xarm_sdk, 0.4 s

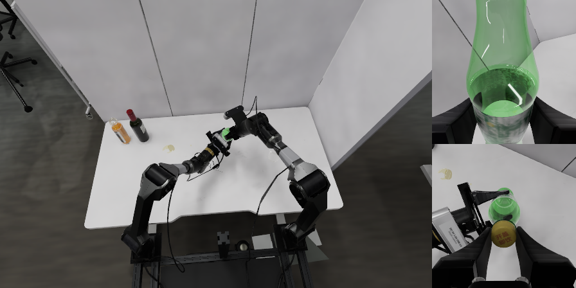R 397 -98 249, 42 27 -87, 47 -88 -5, 30. L 451 -70 148, 76 -64 -14, -61 -62 -49, 55. Camera -136 -6 1068, 51 -1 -86, -6 -100 -3
right.set_servo_cartesian([396.9, -97.8, 249.0, -176.7, -29.8, 26.7])
right.set_gripper_position(252)
left.set_servo_cartesian([450.6, -69.7, 148.2, -105.9, -59.1, -116.5])
left.set_gripper_position(469)

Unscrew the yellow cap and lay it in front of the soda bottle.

right.set_servo_cartesian([396.2, -98.3, 252.9, -205.3, -16.9, 89.1])
right.set_gripper_position(0)
left.set_servo_cartesian([450.2, -69.9, 149.3, -105.5, -59.1, -116.9])
left.set_gripper_position(130)
